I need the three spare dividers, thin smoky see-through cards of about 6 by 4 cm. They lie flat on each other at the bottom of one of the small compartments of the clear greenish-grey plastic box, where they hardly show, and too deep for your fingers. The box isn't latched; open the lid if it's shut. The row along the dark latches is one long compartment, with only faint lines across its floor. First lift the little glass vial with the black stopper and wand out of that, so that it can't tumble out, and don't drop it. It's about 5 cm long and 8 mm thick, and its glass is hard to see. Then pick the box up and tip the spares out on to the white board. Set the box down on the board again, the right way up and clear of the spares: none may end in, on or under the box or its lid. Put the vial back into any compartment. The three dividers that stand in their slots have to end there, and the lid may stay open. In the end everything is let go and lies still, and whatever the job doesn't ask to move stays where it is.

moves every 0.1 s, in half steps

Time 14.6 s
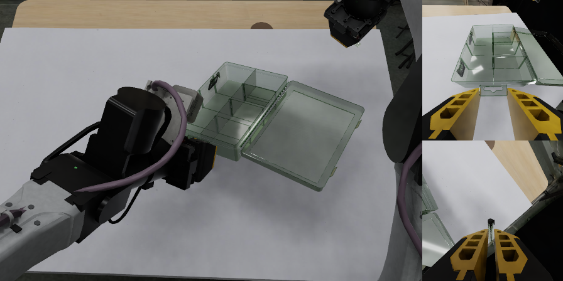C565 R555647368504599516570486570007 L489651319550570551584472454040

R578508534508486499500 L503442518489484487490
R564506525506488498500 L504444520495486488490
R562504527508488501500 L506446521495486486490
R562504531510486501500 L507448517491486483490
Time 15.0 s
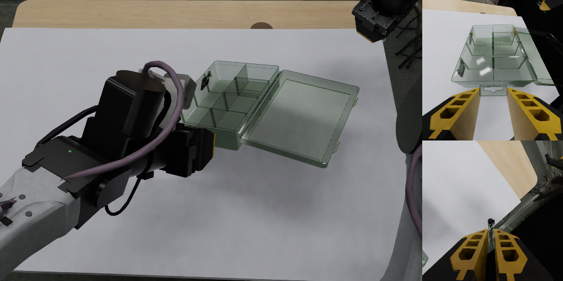C565 R567649372505598520568482572007 L488647320548572549587466465040

R573504536512486501500 L503448516487486483490
R560504527508488503500 L507454517491490485490
R531502516504490502500 L509450517485486481490
R503498508504490504500 L507450517478482476490
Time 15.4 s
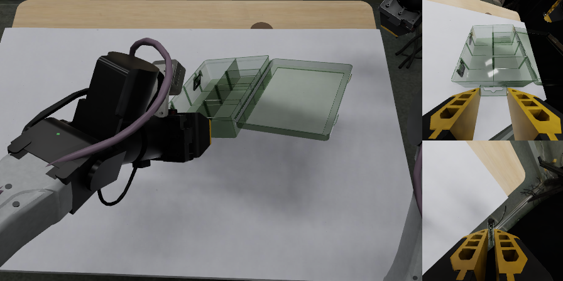C565 R577650376506597523565479573007 L487641321548574547588458478040

R492498503502492504500 L502450520474478472490
R492498503502494504500 L504448520472478470490
R492496503502496504500 L503452518470478468490
R492496503502496506500 L505454518473480466490
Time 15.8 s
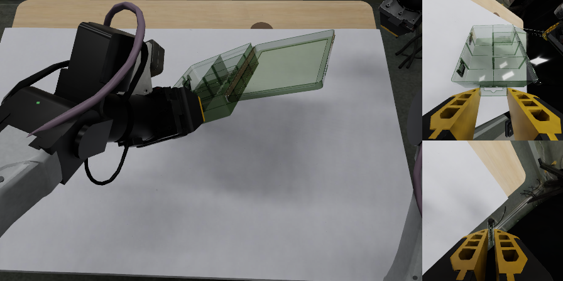C565 R577650376505597523564479574007 L484636323550576542583445500040

R494498504502496504500 L501456518473480464490
R494502502 L501458516473480462490
R496504500 L499460518473480460490
L497462518473482460490
